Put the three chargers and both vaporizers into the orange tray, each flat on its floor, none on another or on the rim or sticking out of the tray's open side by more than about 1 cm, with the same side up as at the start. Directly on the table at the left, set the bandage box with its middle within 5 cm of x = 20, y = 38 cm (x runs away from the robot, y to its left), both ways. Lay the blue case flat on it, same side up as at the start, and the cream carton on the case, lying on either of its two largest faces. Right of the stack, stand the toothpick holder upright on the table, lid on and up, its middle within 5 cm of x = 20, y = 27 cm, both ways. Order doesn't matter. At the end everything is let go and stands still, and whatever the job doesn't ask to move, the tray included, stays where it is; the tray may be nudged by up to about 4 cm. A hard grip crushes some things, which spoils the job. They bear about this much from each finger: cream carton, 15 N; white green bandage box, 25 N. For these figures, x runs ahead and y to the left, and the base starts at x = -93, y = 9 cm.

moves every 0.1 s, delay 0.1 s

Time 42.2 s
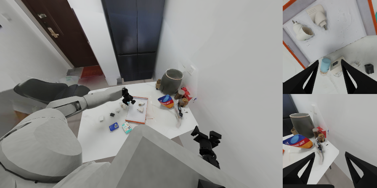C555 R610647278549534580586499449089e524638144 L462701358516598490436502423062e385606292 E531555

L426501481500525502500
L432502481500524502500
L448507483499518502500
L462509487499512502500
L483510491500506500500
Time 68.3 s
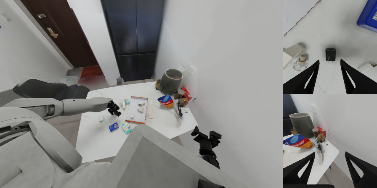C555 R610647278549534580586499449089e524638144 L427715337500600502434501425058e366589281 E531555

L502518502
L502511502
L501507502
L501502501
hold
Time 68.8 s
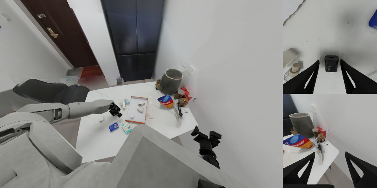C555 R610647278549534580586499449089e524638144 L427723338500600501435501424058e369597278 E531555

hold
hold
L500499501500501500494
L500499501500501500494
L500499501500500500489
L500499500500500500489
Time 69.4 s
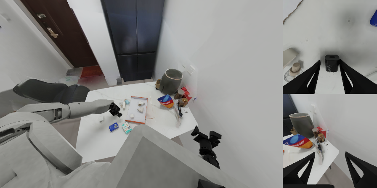C555 R610647278549534580586499449089e524638144 L427723338500600501434501425049e370597278 E531555

L500499499500500500489
L500499499500500500489
L500499499500500500489
L500499499500500500489
L500499500500500500494
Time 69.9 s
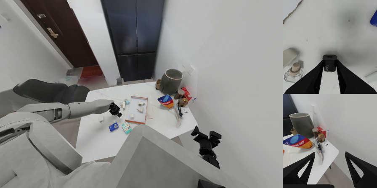C555 R610647278549534580586499449089e524638144 L427723338500600502434501425036e370597278 E531555

L500499499500500500494
L500496500500500500494
L500493500500500500505
L499482501
L499473500
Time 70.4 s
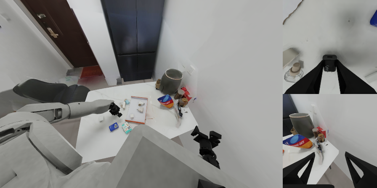C555 R610647278549534580586499449089e524638144 L428721337500600501434501425036e369595279 E531555

L501462503
L503456505500499501500
L517461506500496500500
L528470509500493500500
L543484511500491499500
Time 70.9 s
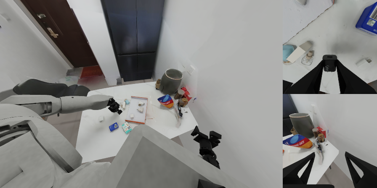C555 R610647278549534580586499449089e524638144 L432704340498600502439500421036e366587283 E531555

L540491509500493498500
L545495512500492498500
L532496509500494500500
L541496514501492499500
L535496512501493499500
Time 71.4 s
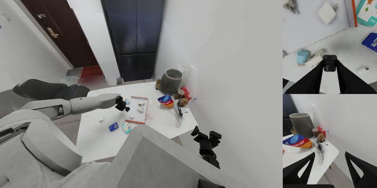C555 R610647278549534580586499449089e524638144 L449703343499600500448499415036e373598283 E531555

L543495516501491498500
L533497510500493499500
L538501512500493499500
L546505513500491499500
L543516511500492499500
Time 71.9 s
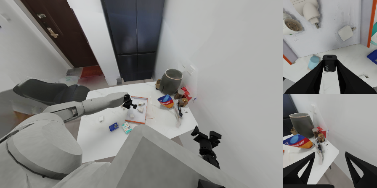C555 R610647278549534580586499449089e524638144 L466704348499600500460500408036e385611285 E531555

L538523506500495498500
L521529500
L510533496
L503525497
L503517498
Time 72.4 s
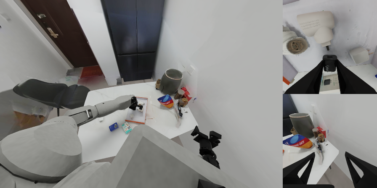C555 R610647278549534580586499449089e524638144 L478718349500600500466500406036e400623285 E531555

L503508501
L503502503
L501498504501500500520
L499497503500500500520
L500497502500500500513
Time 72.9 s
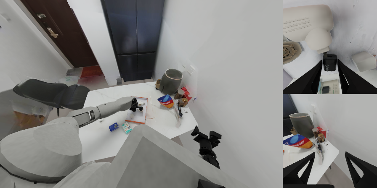C555 R610647278549534580586499449089e524638144 L479722348500600500466500406048e402625284 E531555

L500498502
L500498502
L499498502
L500498500
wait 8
L500496500
L500492500
L499481499
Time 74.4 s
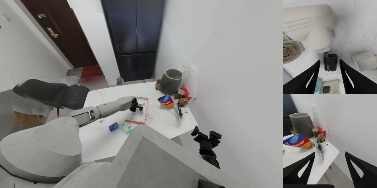C555 R610647278549534580586499449089e524638144 L479721348500600500466500406055e401624284 E531555

L498471499
L496462497501501500500
L494458491500503500500
L489467473499508500535
L486476462500511501535
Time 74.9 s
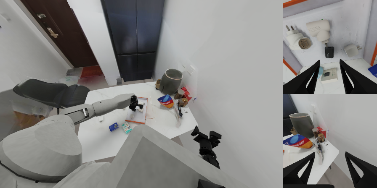C555 R610647278549534580586499449089e524638144 L479705346501600501463501407062e394618285 E531555

L480489446500515502521
L478498435499519501500
L476502429499521501500
L475501430499520502500
L477501436499519501500
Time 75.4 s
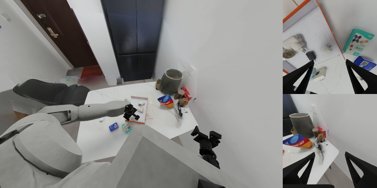C555 R610647278549534580586499449089e524638144 L472701319501600501437501422089e378607281 E531555

L480503441499518500500
L484506455500514501500
L487509465499510501500
L494508482500505500500
L498507494
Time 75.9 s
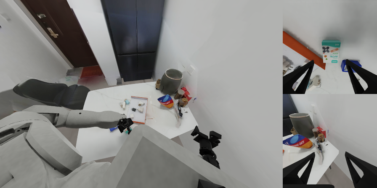C555 R610647278549534580586499449089e524638144 L464705295499600500420499440089e370599277 E531555

L500503500
hold
hold
hold
L500502499
L499505499
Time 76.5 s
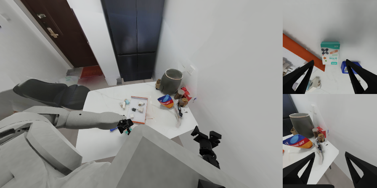C555 R610647278549534580586499449089e524638144 L464706294500600501420500441089e370600276 E531555

L500506500
L500507499499500500500
L500506499
L501505499
L501505499
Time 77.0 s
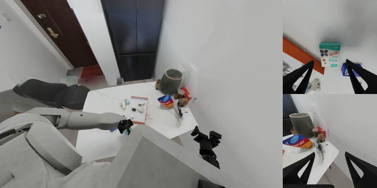C555 R610647278549534580586499449089e524638144 L463709294500600500420500441089e371601275 E531555

L501505500
L501505500
L501505500
L501505500
L501505500
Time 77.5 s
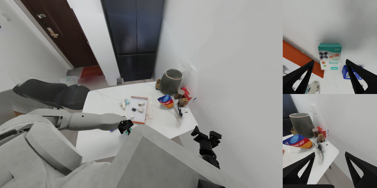C555 R610647278549534580586499449089e524638144 L463712294500600500420500440089e372603274 E531555

L501506500
L501505500
L501505500
L501505500
L501504500
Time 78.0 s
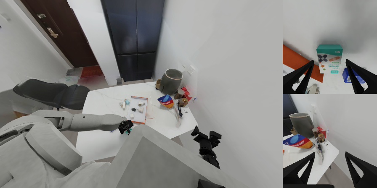C555 R610647278549534580586499449089e524638144 L463716294500600500420500440089e373605273 E531555

L502505500
L502506500
L501505500
L501505500
L501505500
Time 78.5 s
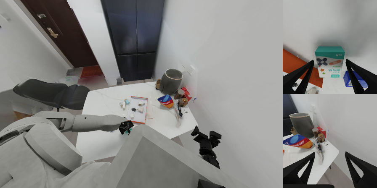C555 R610647278549534580586499449089e524638144 L463719294500600500420500440089e374607272 E531555

L501505500
L501505499
L501505500
L501503500
hold
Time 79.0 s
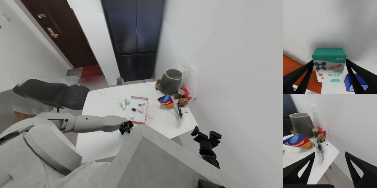C555 R610647278549534580586499449089e524638144 L463722294500600500420500440089e375608271 E531555

L501499500
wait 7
L501498500
L500498500
hold
hold
hold
hold
hold
L500499500500500500495
L500499500500500500495
L500498500500500500494
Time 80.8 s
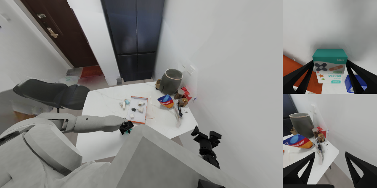C555 R610647278549534580586499449089e524638144 L464722294500600500420500441086e375609271 E531555

L500498500500500500494
L500499500500500500494
L500499500500500500494
L500498500500500500494
L500498500500500500494
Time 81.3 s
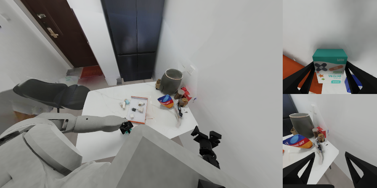C555 R610647278549534580586499449089e524638144 L464722294500600500420500441073e375609271 E531555

L500499500500500500494
L500499500500500500494
L500498500500500500494
L500498500500500500495
hold
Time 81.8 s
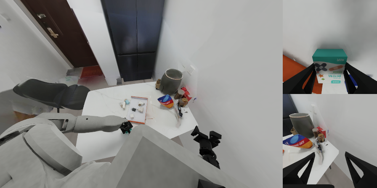C555 R610647278549534580586499449089e524638144 L464722294500600500420500441062e375609271 E531555

hold
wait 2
L500496500500500500495
L501494499500500500495
L500485498500500500494
L501476497500500500495
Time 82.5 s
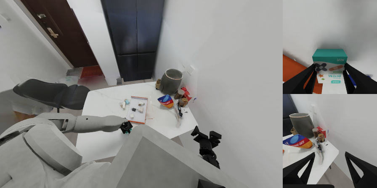C555 R610647278549534580586499449089e524638144 L464721294500600500420500441061e375608272 E531555

L497465500500499500495
L494459502500498500507
L482463512500495501500
L473471519500491501500
L458484530500486501500
